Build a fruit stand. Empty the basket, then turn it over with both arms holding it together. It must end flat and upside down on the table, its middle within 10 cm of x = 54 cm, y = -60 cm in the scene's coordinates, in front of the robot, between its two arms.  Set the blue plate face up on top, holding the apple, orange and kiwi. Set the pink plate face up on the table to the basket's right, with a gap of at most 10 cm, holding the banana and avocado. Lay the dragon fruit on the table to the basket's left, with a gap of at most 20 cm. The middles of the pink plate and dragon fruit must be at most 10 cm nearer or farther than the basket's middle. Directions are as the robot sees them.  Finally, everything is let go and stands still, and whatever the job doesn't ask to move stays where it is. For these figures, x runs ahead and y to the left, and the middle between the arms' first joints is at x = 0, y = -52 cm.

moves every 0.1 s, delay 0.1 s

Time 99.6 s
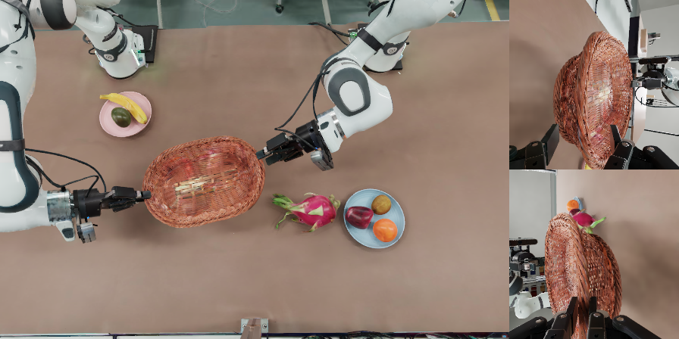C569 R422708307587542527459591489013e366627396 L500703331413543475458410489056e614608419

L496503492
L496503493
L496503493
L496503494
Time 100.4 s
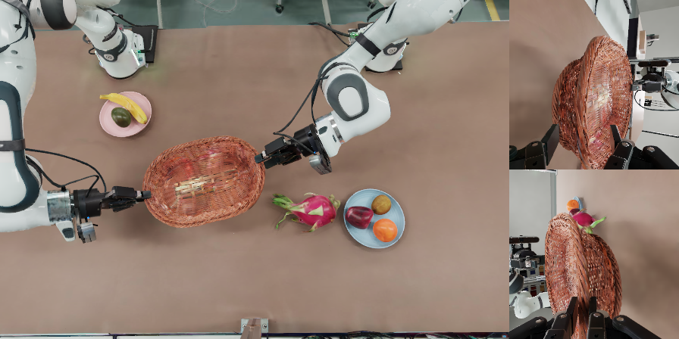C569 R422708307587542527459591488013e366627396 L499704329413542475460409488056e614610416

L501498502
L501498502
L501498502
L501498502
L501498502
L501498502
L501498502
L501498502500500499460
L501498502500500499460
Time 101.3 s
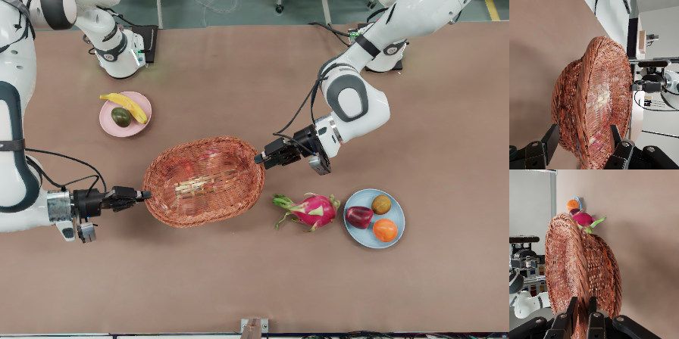C569 R422708307587542527459591488013e366627396 L499704329413542475460409488056e614611415

L501498502500500500460
L501499502500500500461
L501500502501500500476
L500498502500500501487
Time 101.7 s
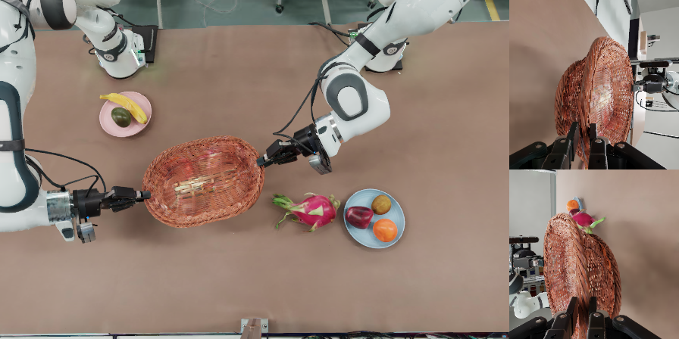C569 R422708307587542526459591488013e366627396 L499704329413543474459410488013e614610415

L500498502500500501487
L500498502500500501487
L500498502
L500498501
L499498501
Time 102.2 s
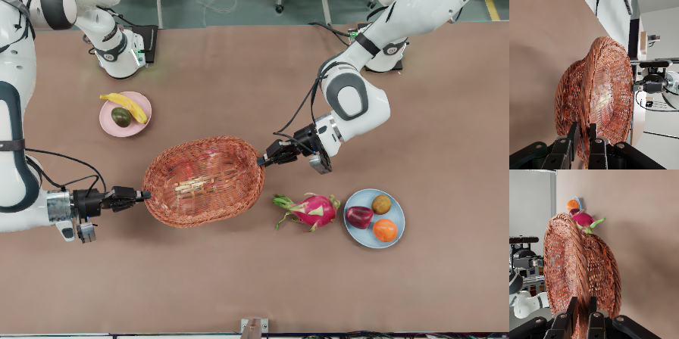C569 R422708307587542527459591488013e366627396 L499704329413543474459410488013e614610416

hold
hold
hold
hold
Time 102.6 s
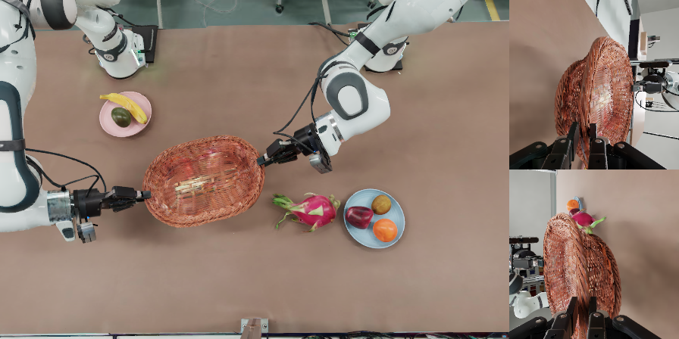C569 R422708307587542527459591488013e366627396 L499704329413543474459410487013e614610416

R500500500502500499490 L499499500501501502490
R500499500503500499490 L499499500502501503490
R500499500510501497490 L499500500507500507490
R500498499517501496490 L500501500511500511490
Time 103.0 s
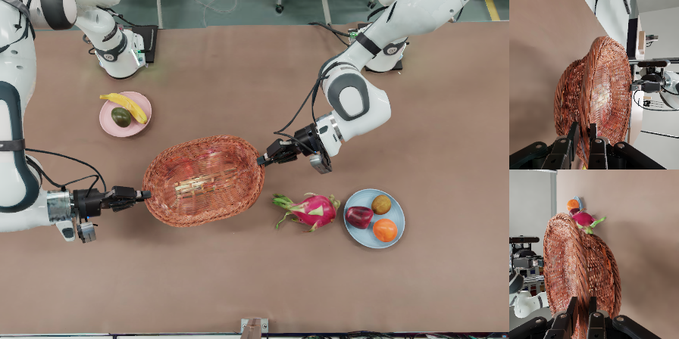C569 R422708307587542527460591489013e366627396 L499704330412541475461409487013e615610416

R500497498524502495490 L500502499517498515490
R501495495529502493490 L501506497520498518490
R502493491533504492490 L501510496524496520490
R501491489535506491490 L500513497527495522490
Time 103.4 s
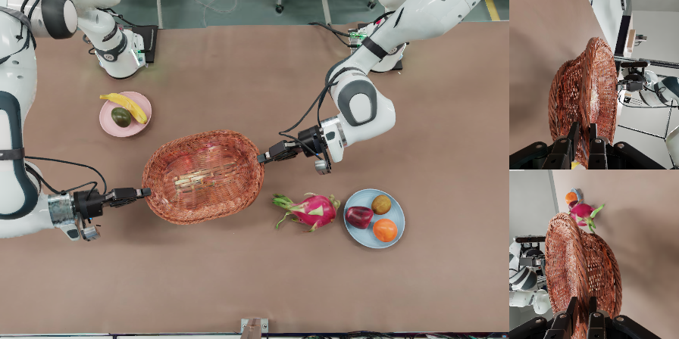C569 R422709310587534534461592508013e365632393 L499701330407530479476407473012e618611414

R500488487538509492490 L499516498530494523490
R499486485540510493490 L497516500532494523490
R498485484542512495490 L496514502535493523490
R498486484544512497490 L495511503537493522490
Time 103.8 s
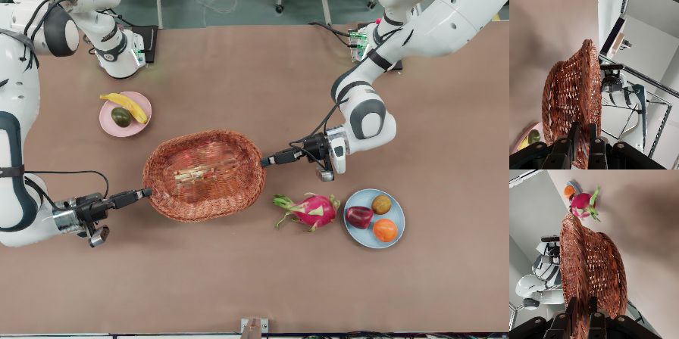C569 R422709311590519539466586538015e362639388 L501702329404516479497413451012e622615409

R498488485545512500490 L494508503540493521490
R498489486546512503490 L494505503541493520490
R498491487546510506490 L494503503543495518490
R498492489547509508490 L494502504544497517490
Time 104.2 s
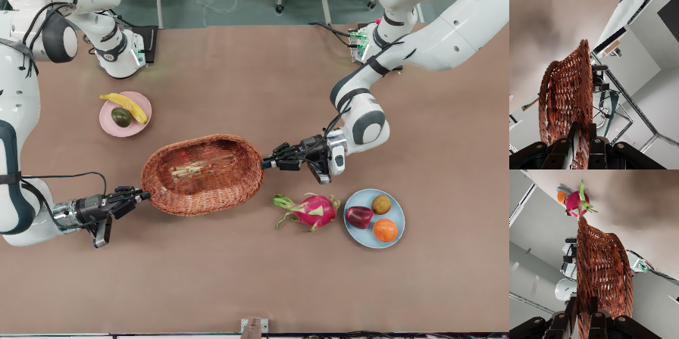C569 R422707309594505535469556577016e360643386 L501705329404503473521444420012e627621404

R499493490548507510490 L494501503546499516490
R499494491548506511490 L494501503547500515490
R499495491548506512490 L494502503547500515490
R498497491548506513490e493497501 L493503503547501514490
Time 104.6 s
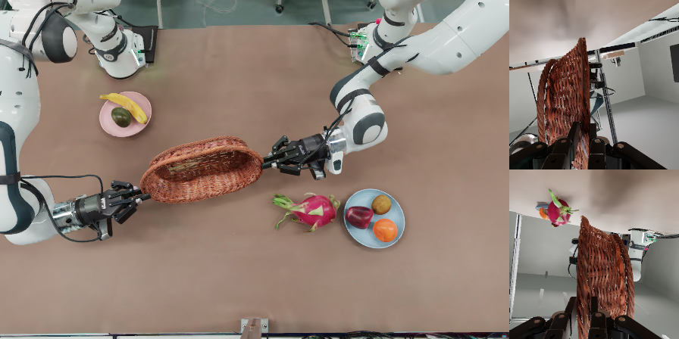C569 R422705309594501533467518593016e360643386 L501705329404500471529482406012e629623402

R498498491547505513490e493497501 L493503503547501514490
R498499491547505514490 L493502503546501514490
R498503491546504514490 L493504503545502514490
R498506492545504515490 L493507502545502513490
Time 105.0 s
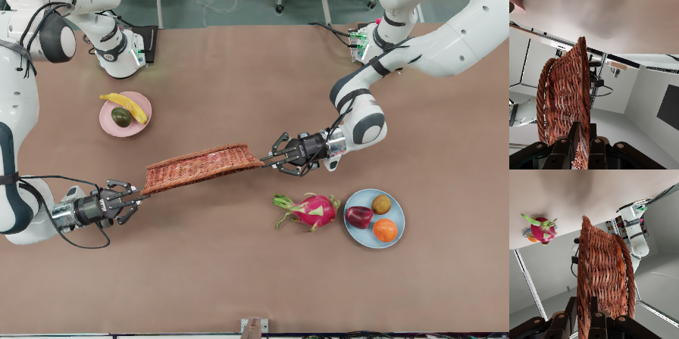C569 R422704308595499532469470590016e359643386 L501704329405500470529531409012e631625401

R498511492544504515490 L493510502543502513490
R498515493543504514490 L493513501542502513490
R497522492541503514490 L493517500540502512490
R497527492540503513490 L493521498539502512490
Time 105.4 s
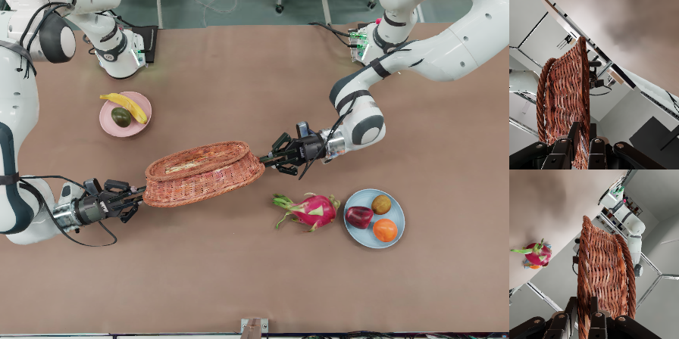C569 R422705308595498531478427564016e359643386 L501707330405501469521574436012e634628399

R497532491537503514490 L494525497537502511490
R497536490535503514490 L494528496535501510490
R497540489532504515490 L494532494533500507490
R497543489529503516490 L494535493531500505490
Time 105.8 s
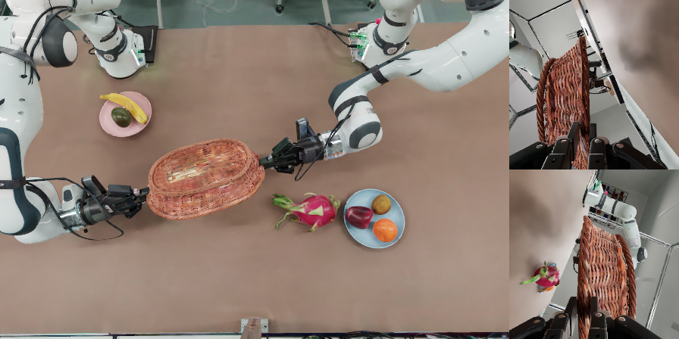C569 R422712309595498530488407534016e359646385 L500714331405501470512594467012e636634396

R497546489525503517490 L495538492528500502490
R497548490522502518490 L495542492526500500490
R496550491515501518490 L495546493520500496490
R496551492510500517490 L495550494515500493490
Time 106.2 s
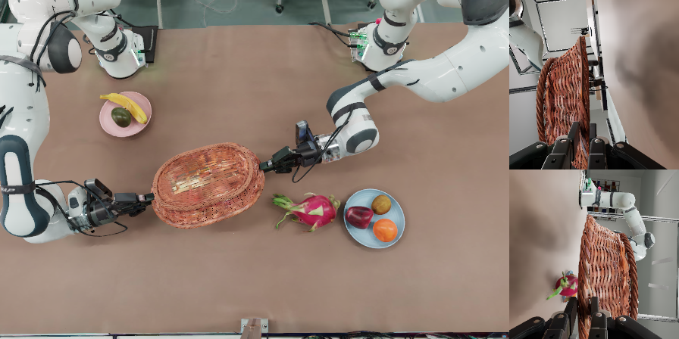C569 R422722308596502528500400510017e359650384 L500722331405505470508599493012e636640393

R495551494504500517490 L495551495511501490490
R495550494501499517490 L495552496509501489490
R496547495500499517490 L495551497507501488490
R496543495498499516490 L496550498507501487490
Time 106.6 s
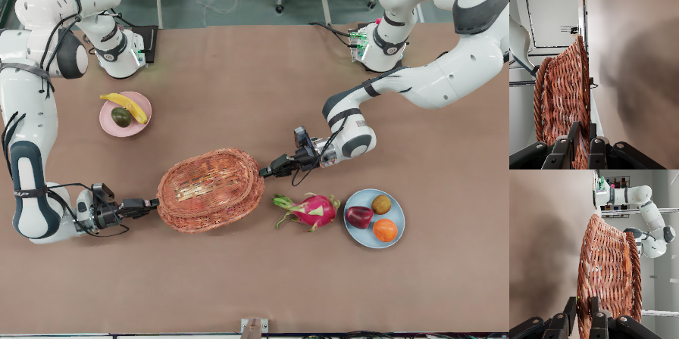C569 R421735307596513527512401505018e361654383 L500733330406514470514599502012e633643391

R496540495498499515490e506507499 L496548498507501487490
R496537496497498515490e506506499 L496546499507501487490
R496533496497498514490 L496542499507501488490
R497529496497499512490 L496539499507500488490
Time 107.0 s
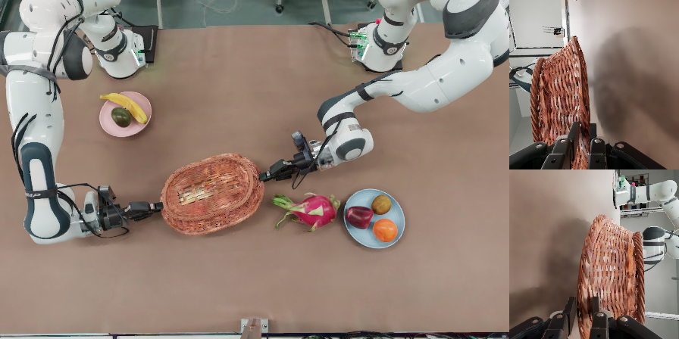C569 R421745307593525527524403507019e364655383 L500743330407524471524597505012e629645390

R497525496497499511490 L497535500506500489490
R497522497498499510490 L497532500506500490490
R497518498498499509490 L497528501506500492490
R497515498498499508490 L496524501506500494490
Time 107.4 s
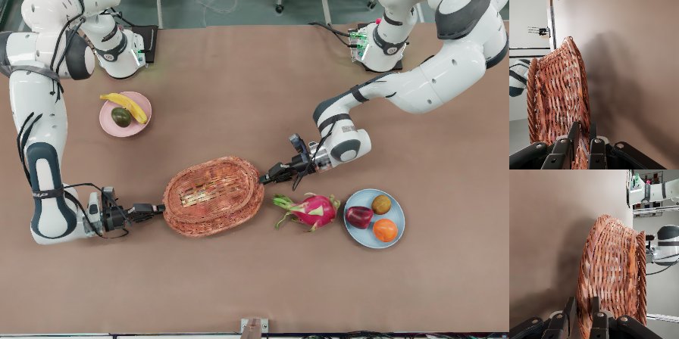C569 R421750306591532526530405509019e365655383 L500748329410532472532595506012e625645389

R497513498499499506490 L496519500505500496490
R496511499499499505490 L496516500504500497490
R496510499499499505490 L496515500504500497490
R496510499499499505490 L496515500504500497490
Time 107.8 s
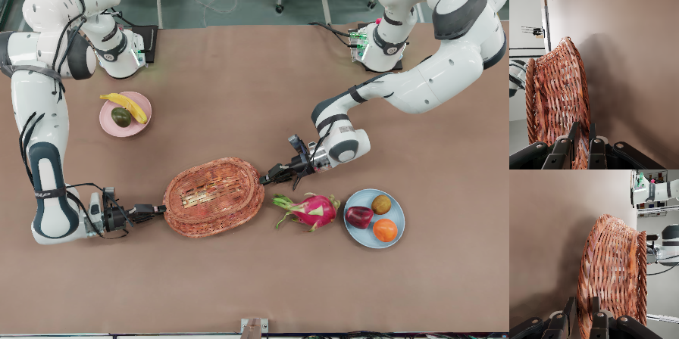C569 R421751306591534526532406509019e366655383 L500750329410535472534594507011e624646389

R496510499499499505490 L496515500504500497490
R497509499499499504490 L496513500504500498490
R497506499500500503490 L497509500
R499503499 L498505500
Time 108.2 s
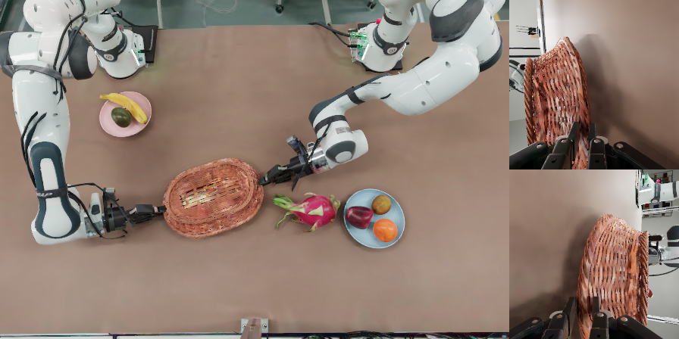C569 R421753306589536526535407510019e366655383 L500753330411538473536593509011e623647389

hold
hold
L500497501
L500496501
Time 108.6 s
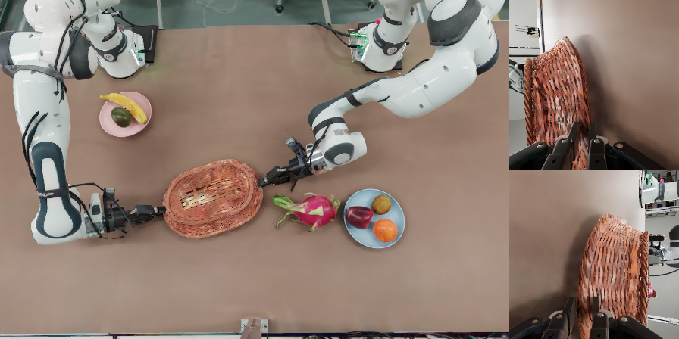C569 R420754306589538526537408511019e367655383 L499755329411538474536592511011e622649388

L500496501
R501499500 L500497501
R502499500 L501497501
R502498500 L501497501
R502498500 L501497501
R502499501 L501497501
R501499501 L501498501
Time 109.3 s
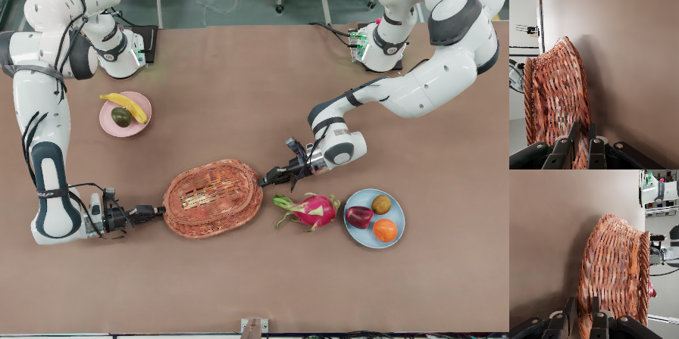C569 R420754306589538526537408510019e367655383 L499754329411538473536592512011e622649388

R501499501 L500498502
R501499501 L500498502
R501499501500499499514 L500498502499500500515
R501499501500499499507 L500498502499500500515
R501499501500500499507 L500499501499500500515
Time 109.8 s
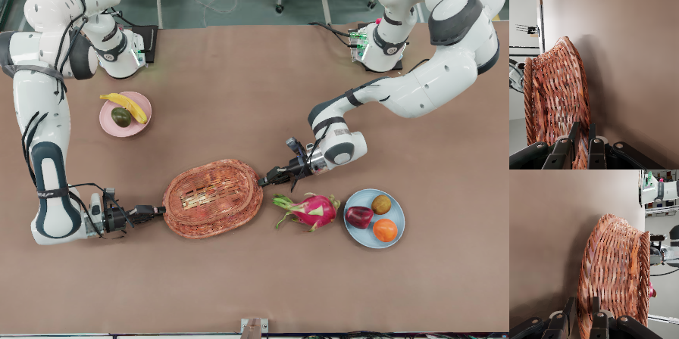C569 R420754306589538526537408510019e367655383 L499754329411538473536592511011e623649388

L502501501499500500506
R487494496 L515500504
R475491492 L527498507
R466480489499500500500 L536487510498501498500
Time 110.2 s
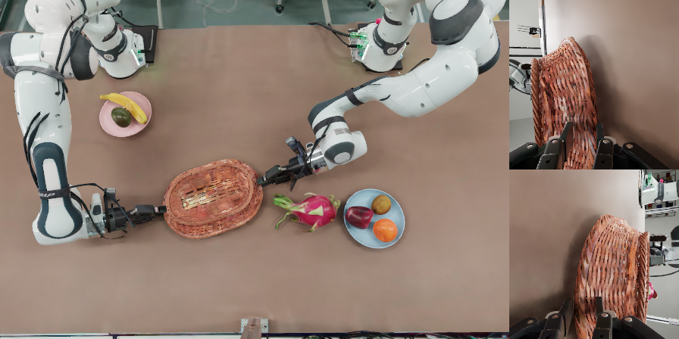C569 R420755306589538527537408510026e367656383 L499753330411537474536593511026e623649388

R459470488 L540477511497501497500
R466450491498499503500 L533454511493504495500
R475433494498499505500 L523436511489507493500
R480427507497498508500 L523432507483511489500
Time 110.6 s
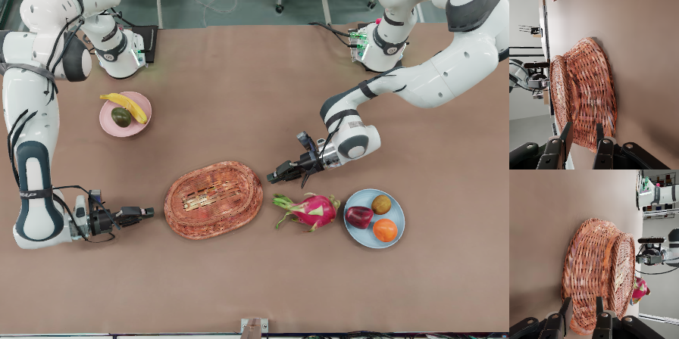C569 R412749303589538527536407512026e363655382 L507747330411537473536593509026e630642391

R480427518497498509500 L528437504479514486500
R468441542496497512500 L547454497471519480500
R457455562495497513500 L563469490464523477500
R447471579495497513500 L579484484458527476500
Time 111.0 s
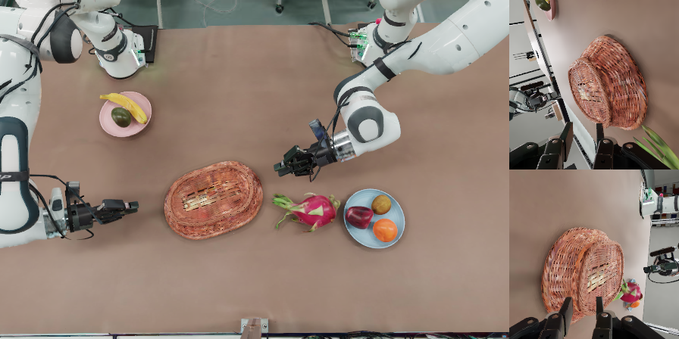C569 R406729303583546530543411518026e363642387 L513726331411540477544588482026e631624402

R443482588493496512500 L587494480455531476500
R442491592491496511500 L591501478453534476500
R443495593491496511500e490429570 L590502476452536477500
R445496593490496511500 L587501475453539478500
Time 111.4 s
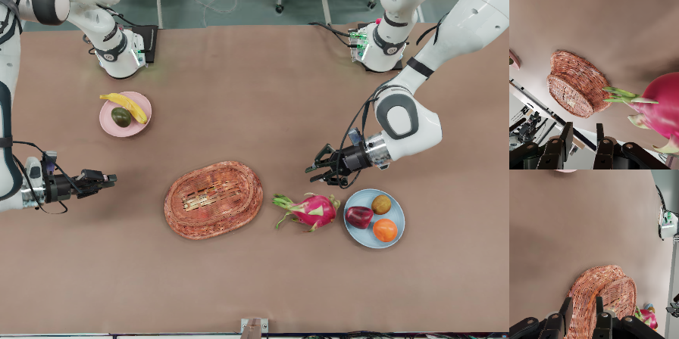C569 R386723325571561533556421525026e363620401 L540722325418554483548550428026e634612415

R447495593490495510500 L585500474453541479500
R448494593490495510500 L583498472455543480500
R450494593489494510500 L583496469455544482500
R452495592489494510500 L582495466457546483500
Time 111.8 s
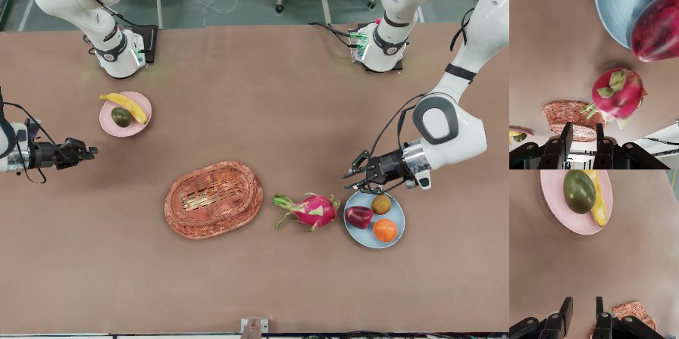C569 R366724348560573534565431533026e359606418 L566724320426566489515501401026e637609419

R454495591489494510500 L583496465458548484500
R461502582489494508500 L583497464460549485500
R469510573489494507500 L583498463461551486500
R483526553490495505500 L582501461463552488500
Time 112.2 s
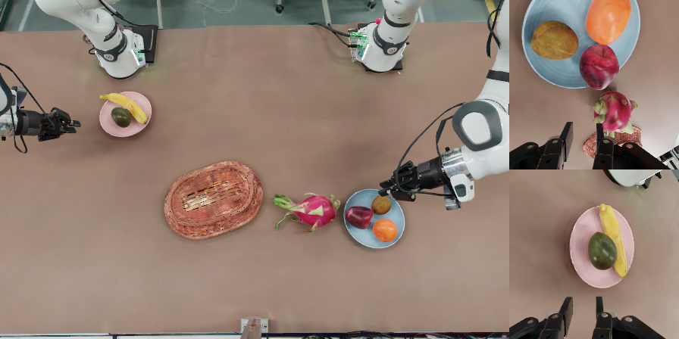C569 R348724371546582533572443541026e353597437 L592722314436577495462463415026e642610420

R494539537491495503500 L582505459464554489500
R505549525493496502500 L573514461469549491500
R509556519495496502500 L564522463473544492500
R512549515497496501500 L542538469480534495500
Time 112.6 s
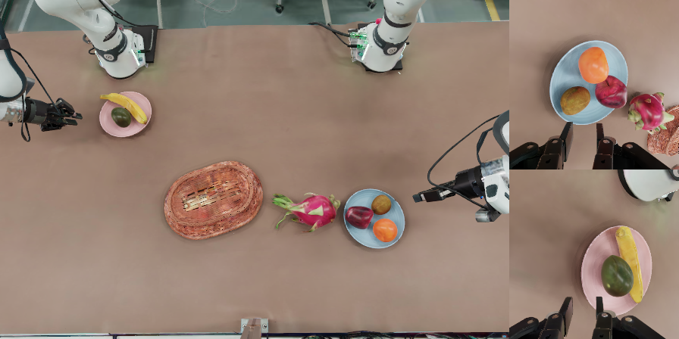C569 R344732381542586529573449546026e350595446 L614721309446584499424450457026e648613418

R515542512498497499500 L525550475485525497500
R512529509 L508557480490517499500
R508518506 L499561481492511499500
R506509504497499499500 L494553481494507499500
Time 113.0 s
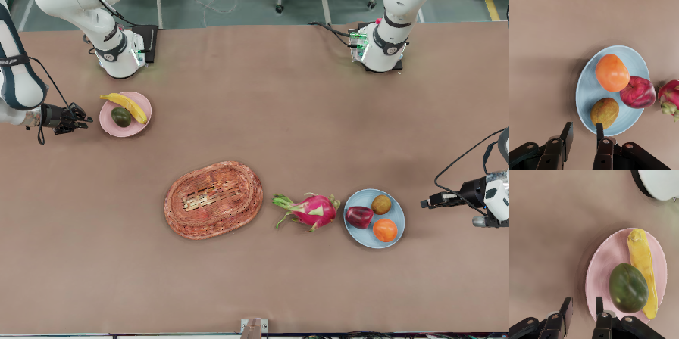C569 R346744384539587530573451548026e352597438 L624733306450587501414450491026e654621413

R505504502497500498500 L492543482495504499500
R506503502496500498500 L496528482496502499500
R506503503497500498500 L502517483496501498500
R505502504 L507510483496501498500
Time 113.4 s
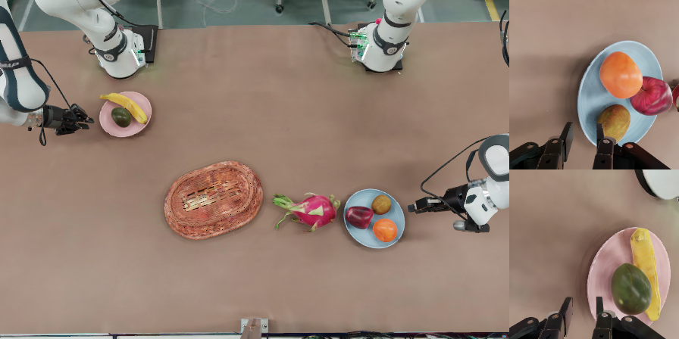C569 R346745384540587529572451549026e353597437 L620744305449586502414449496026e655627408

R504500503 L509508484497501498500
R503498501 L508508485497501498500
R503497500 L507509486497501498500
R502497499 L504509488
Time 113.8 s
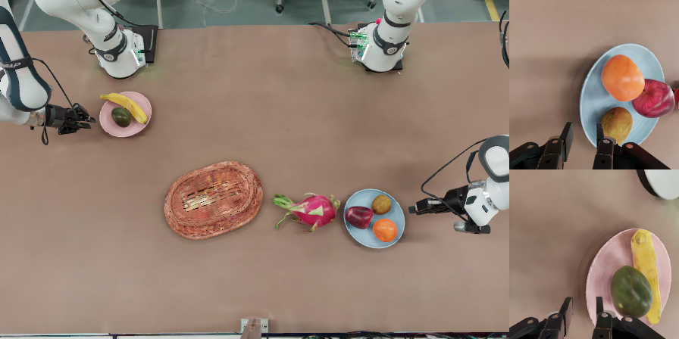C569 R347747385540587529572451549026e353597437 L621744304450587501413450496026e655627408

R502497499 L501508491
R502497499 L500505494
R501498500 L500502497
hold
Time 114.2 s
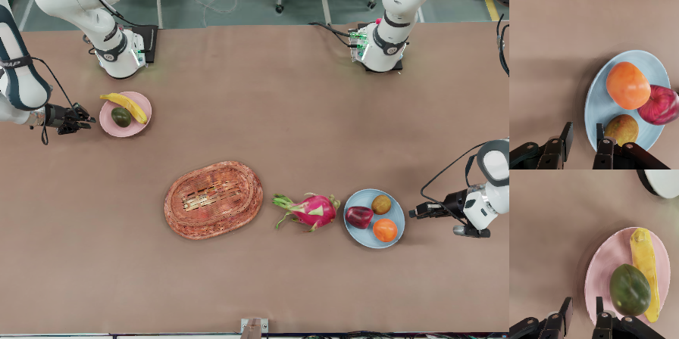C569 R347746385540587528572451549026e353597438 L622747301451587500413451498026e655629406

L501498501
L501497502
L501498502
L500498502
L500498502
L500498502
L500498502
L500498502
R503510503 L495507502
R507520505 L490516503
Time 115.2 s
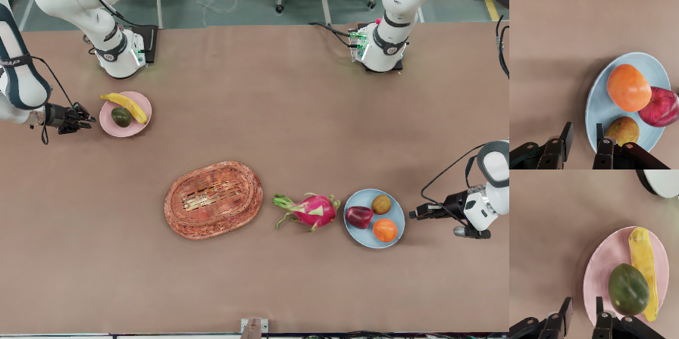C569 R348746385541587528571451550026e352596438 L622747300451587499413451498026e655630406

R510527507 L486524503
R511532509 L484530502
R508532509501497501500 L485530501
R505530507502497501500 L487527499
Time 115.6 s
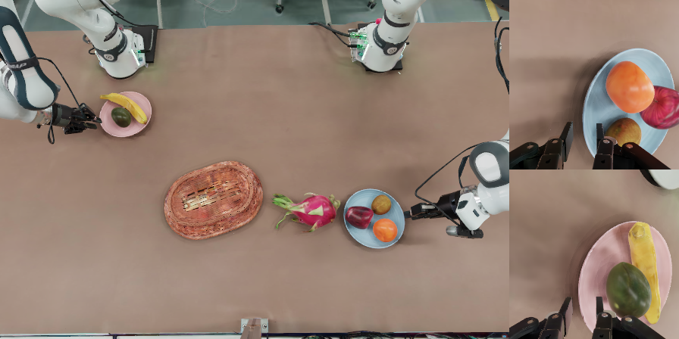C569 R351750387542587525572451548026e354597436 L619751301451587499413451499026e654631405

R502525505502497501500 L490522499
R501521503501497501500 L493518499
R499516502 L496513498
R498512501 L498509498
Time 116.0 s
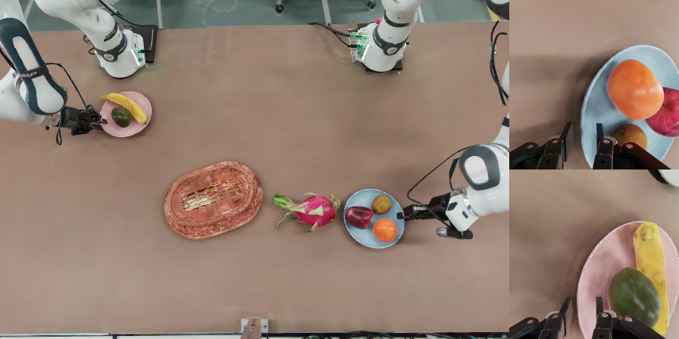C569 R353755388541587526573451548026e356599432 L616756301451587500413451499026e654634403

R498510501 L498507498
R498509500 L498507498
R499509501 L498507498
R498508501 L498507498
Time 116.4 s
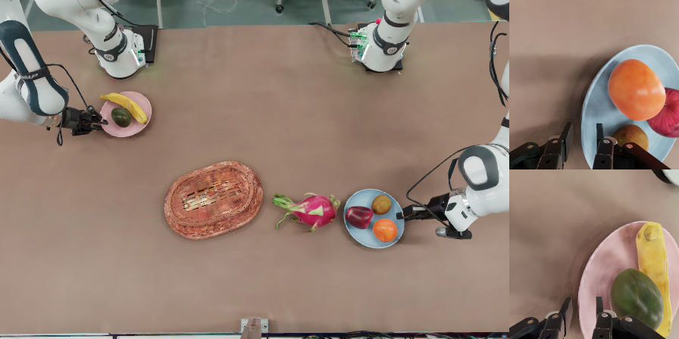C569 R353756388541587526572451549026e356599431 L616757301451587500413451499026e654634402

R498506500 L498506498
R499504498 L499505498
R499501496 L499503498
R499499496 L500500498
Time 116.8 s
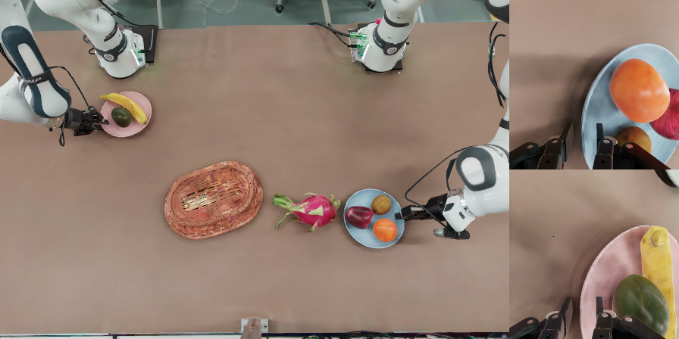C569 R353758389540587528572451550026e357600428 L615758301451587499413451499026e654635402

R500498497 L501499498
R500498499 L501498498
R501498500
R501498501
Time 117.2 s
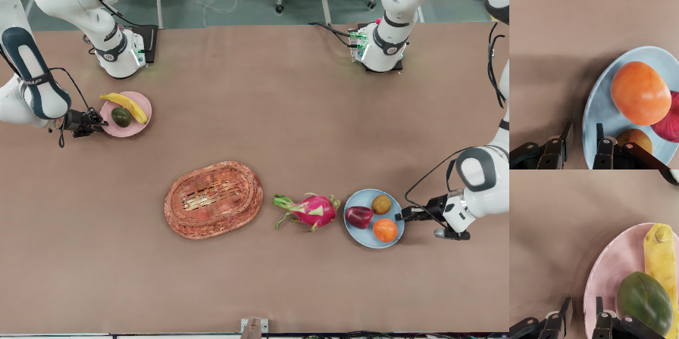C569 R352759388540588527572452550026e357600428 L615758301451587499413451498026e654635402

R501498501
R501498501 L499500502
R501498501 L500500502
R501498501
R501498501
R501498501
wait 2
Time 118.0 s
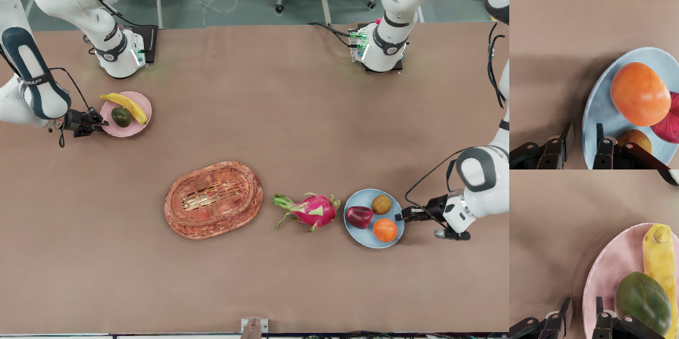C569 R353758388540587528572451550026e357600428 L615758301451587499413451498026e654635402

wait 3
R500498500500501500474 L500499500500500500474
R500498500500501500474 L500499500500500500474
R500498500500501500477 L500499500500500500476
R500499500500501500492 L500500500500500500492
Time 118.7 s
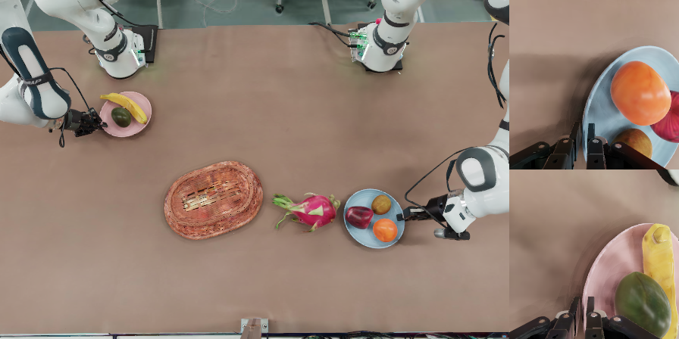C569 R353758389540587528571451550008e357600428 L615758301451587499413451498008e654635402

hold
hold
hold
hold
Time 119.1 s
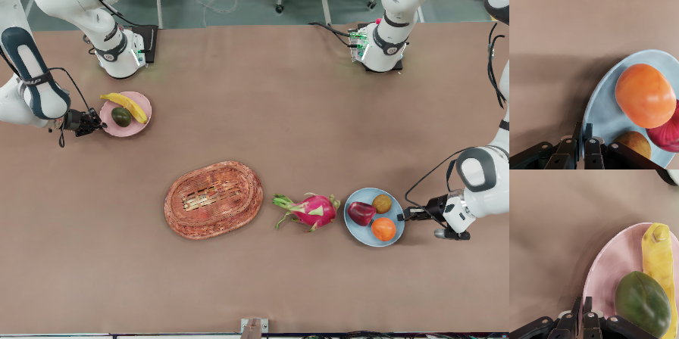C569 R353758388541587528571451550004e357600428 L615758301451587499413451498003e654635402

R500491500 L500491501
R499483500 L500483501
R500469499 L500465501
R501456499 L500448500
R505449492500501499497 L499432501
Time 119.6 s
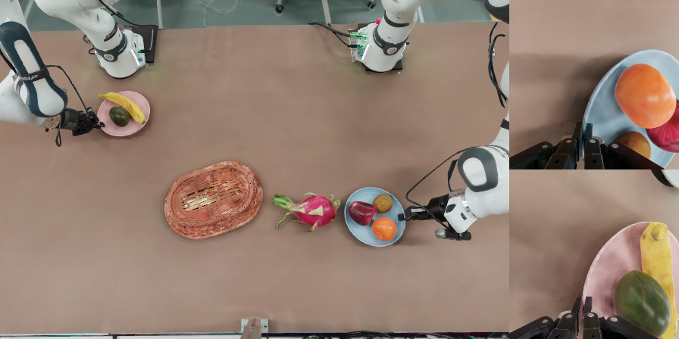C569 R351755388540587528573451549003e356599432 L615756301451587500413451498003e653633402

R507447484 L498422502
R508452471 L491425505
R506459459500501500497 L484431506
R504470447 L469443509500498503497
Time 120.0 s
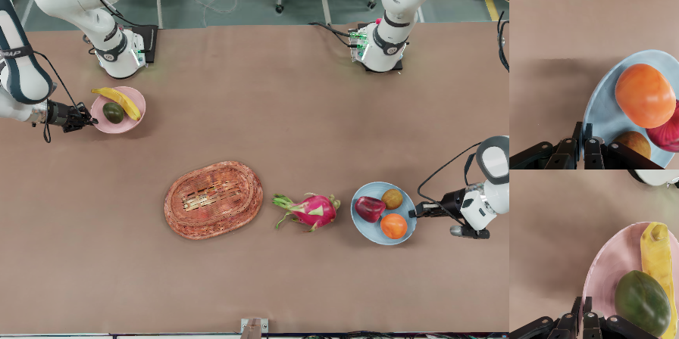C569 R354740382543587525573450547003e352595443 L616736300453588500412453499003e651625407

R504480439502500502497 L456452511500498503497
R506491432503500503497 L442464514500498503497
R508502428504501503497 L433471516
R508511426505501503497 L428479517
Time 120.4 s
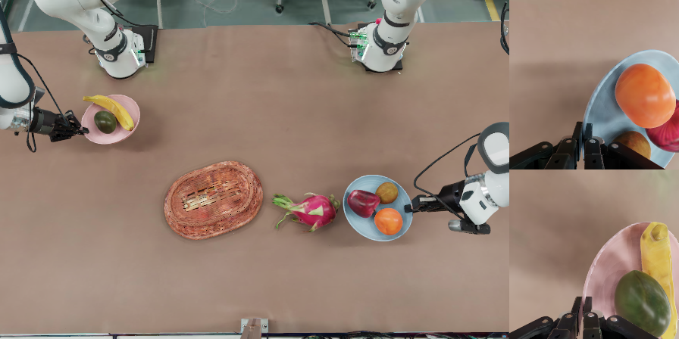C569 R355729365545587521574451547003e353596441 L604723301452588501412452499003e646618411

R508517425506500502497 L426484515
R508518424506500502497 L427489514498497501497
R508518423505500502497 L428492513498497501497
R509520423505500502497 L430494512498497501497
